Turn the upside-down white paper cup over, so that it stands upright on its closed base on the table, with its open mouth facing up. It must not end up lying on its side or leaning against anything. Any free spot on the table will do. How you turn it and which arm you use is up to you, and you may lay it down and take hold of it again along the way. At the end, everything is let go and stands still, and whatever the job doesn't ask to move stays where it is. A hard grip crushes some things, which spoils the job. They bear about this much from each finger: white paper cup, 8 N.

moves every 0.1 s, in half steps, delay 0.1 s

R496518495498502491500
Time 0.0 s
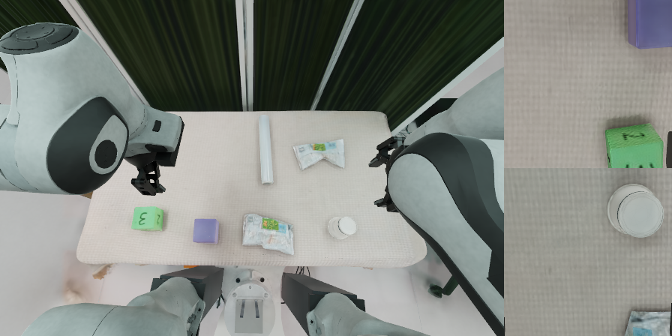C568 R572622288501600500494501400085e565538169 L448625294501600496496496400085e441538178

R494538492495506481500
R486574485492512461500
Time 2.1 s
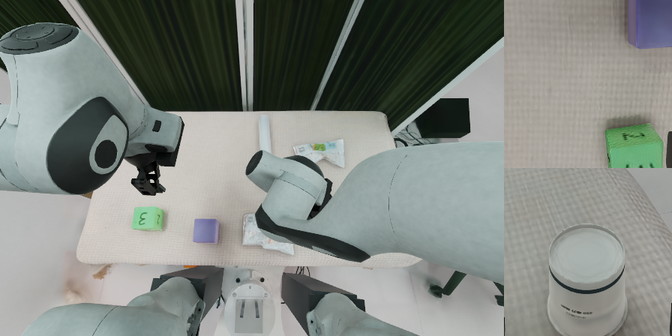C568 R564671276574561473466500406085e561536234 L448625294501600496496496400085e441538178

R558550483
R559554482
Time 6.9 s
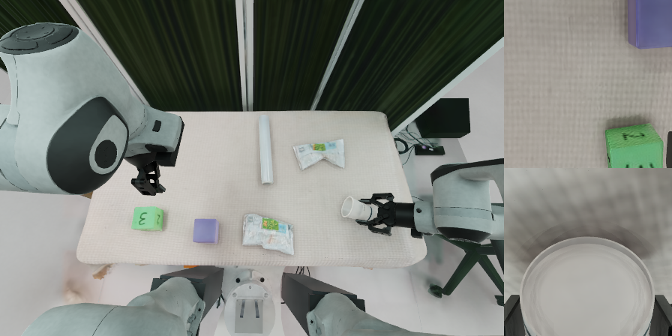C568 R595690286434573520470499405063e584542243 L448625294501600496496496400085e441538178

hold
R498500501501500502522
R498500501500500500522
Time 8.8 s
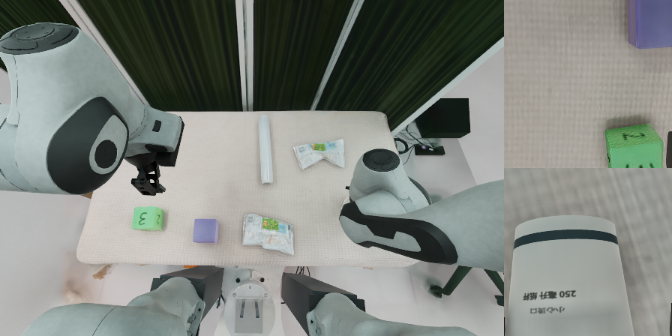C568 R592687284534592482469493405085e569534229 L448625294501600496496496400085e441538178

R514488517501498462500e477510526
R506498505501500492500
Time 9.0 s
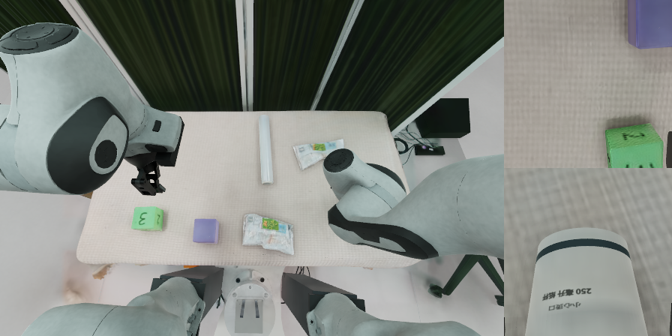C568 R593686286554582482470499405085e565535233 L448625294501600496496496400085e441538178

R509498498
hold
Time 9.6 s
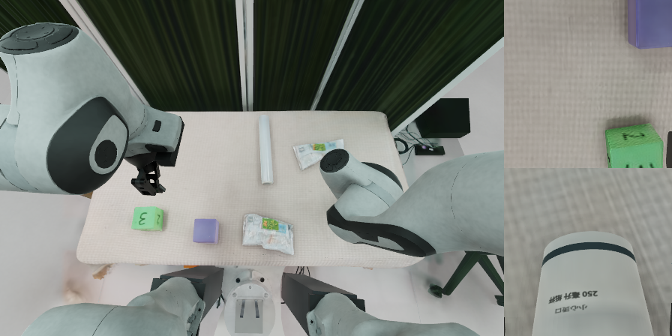C568 R594686286555581482470500405085e565536234 L448625294501600496496496400085e441538178

R499502498500496500480
R496504495500490500480
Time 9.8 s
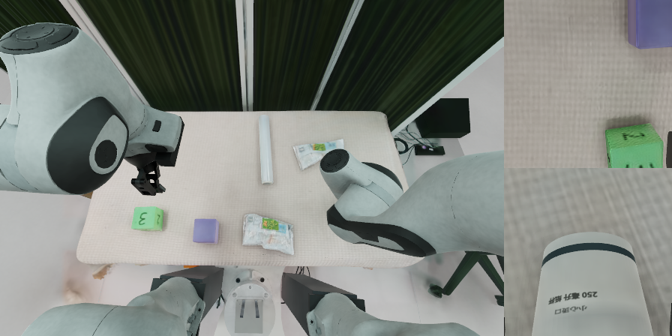C568 R594686286555581482470499405083e565536234 L448625294501600496496496400085e441538178

R496506495501492502483
R499506498501498502492
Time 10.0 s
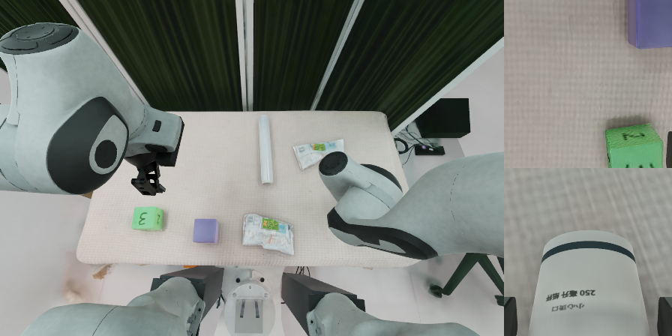C568 R594686286556581484473499404073e565536234 L448625294501600496496496400085e441538178

R501504502
R500506503
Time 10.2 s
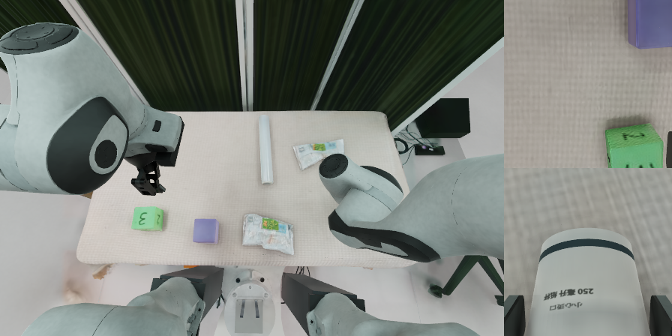C568 R594687285556582485474500403065e565536233 L448625294501600496496496400085e441538178

R498508501
R500510503
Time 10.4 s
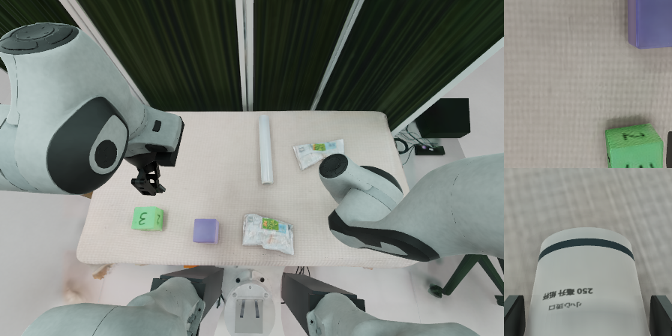C568 R594687285556582485474500403065e565536234 L448625294501600496496496400085e441538178

R500508503
R501508502
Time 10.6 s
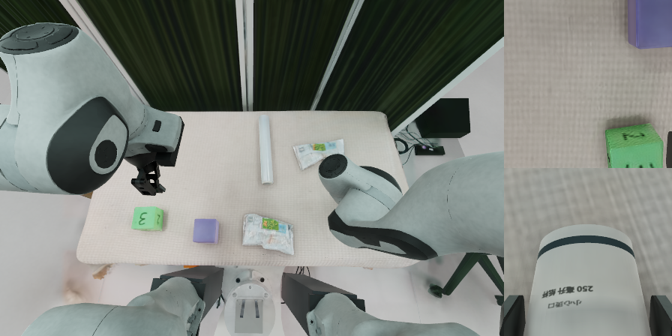C568 R594688285556582484474499403065e565536235 L448625294501600496496496400085e441538178

R501508502
R500510503
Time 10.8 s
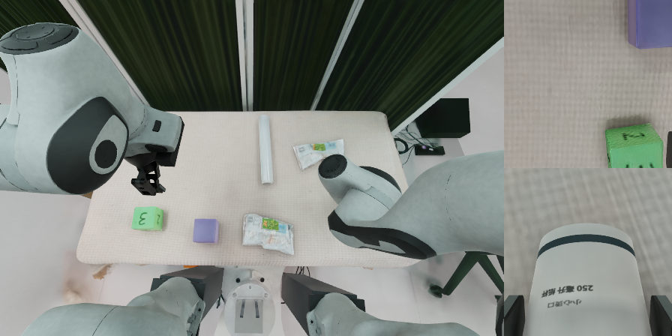C568 R594688285556582484474499403065e565536235 L448625294501600496496496400085e441538178

R500500500
R500500500
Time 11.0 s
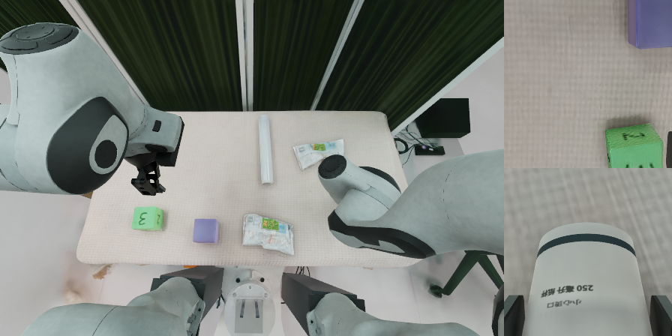C568 R594688285556581484474499403065e564536235 L448625294501600496496496400085e441538178

hold
hold
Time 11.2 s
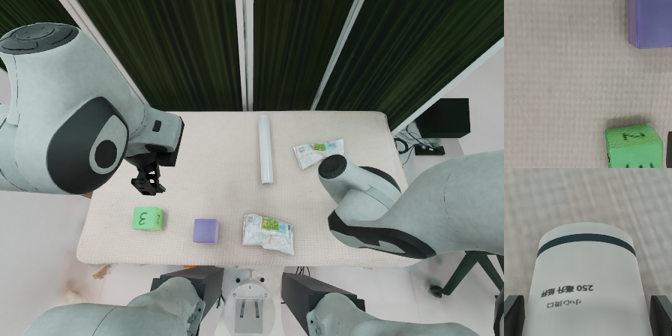C568 R594688285556582485474500403065e564536235 L448625294501600496496496400085e441538178

hold
R500490500502500509500
R500478500505500519500
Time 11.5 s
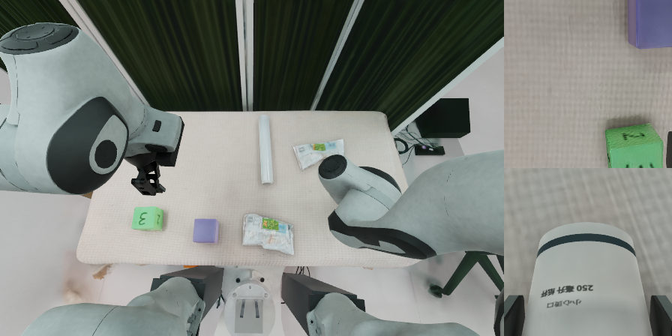C568 R594688285556582485474500403065e564536235 L448625294501600496496496400085e441538178

R502470499510500535500
R502472496511500547500
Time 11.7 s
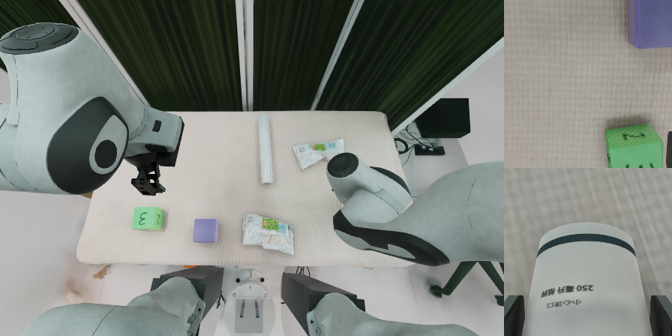C568 R594686286548587487474500403065e568534229 L448625294501600496496496400085e441538178

R499482496513500553500
R498486497512500551500
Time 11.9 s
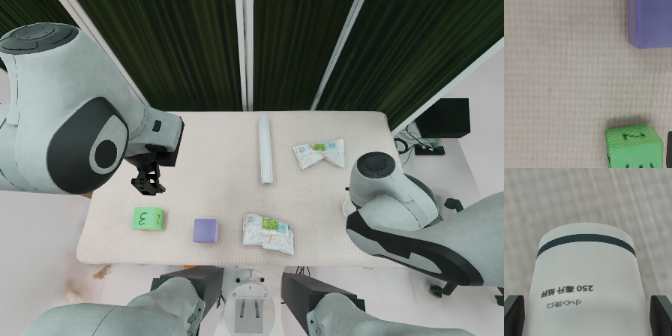C568 R594683286536593490474500403065e572532223 L448625294501600496496496400085e441538178

R494490499512500551500
R494492499513500553500
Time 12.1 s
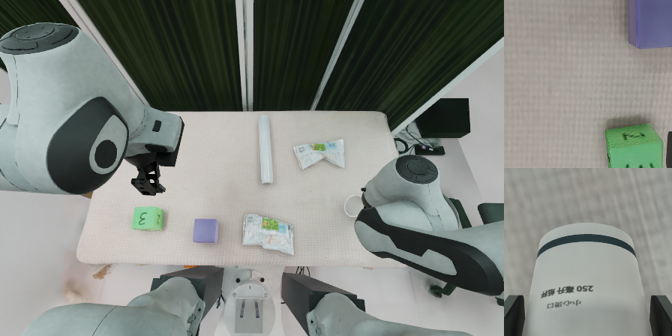C568 R594682286518598495474500403065e575531216 L448625294501600496496496400085e441538178

R492494503515498555500
R491496502515498559500
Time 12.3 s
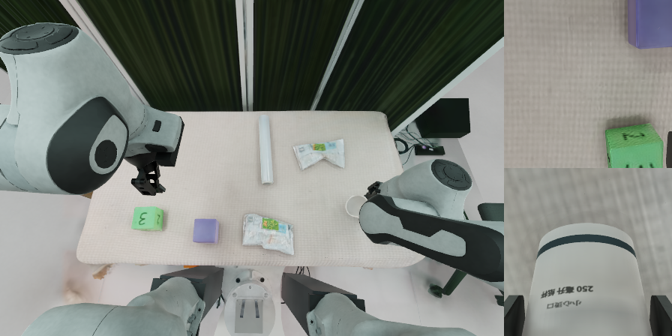C568 R594681285502600499473499404065e577531213 L448625294501600496496496400085e441538178

R492500503517500561500
R493500508519500564500
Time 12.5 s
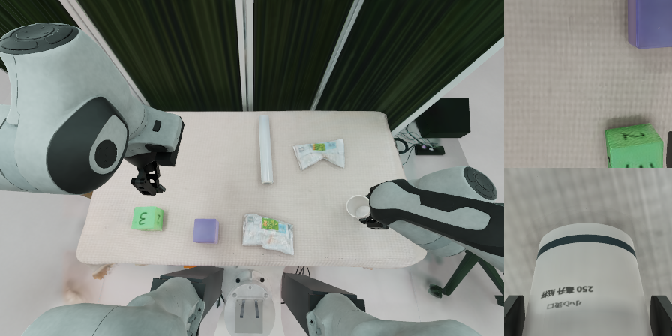C568 R594681285481598504474499403065e580532213 L448625294501600496496496400085e441538178

R495504509519500564500
R497508512521500562500e413530662
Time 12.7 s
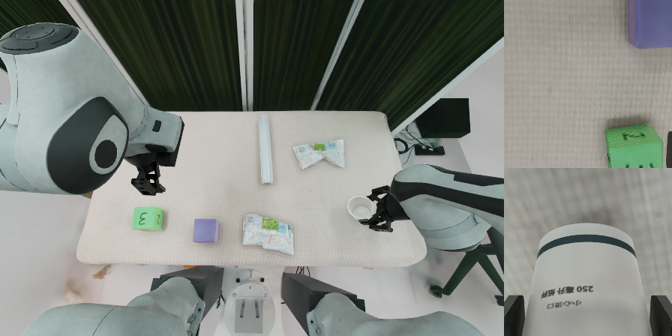C568 R593681284462592508474497404065e580532217 L448625294501600496496496400085e441538178

R499510518521500557500e416554685
R501516517521500550500e460572670
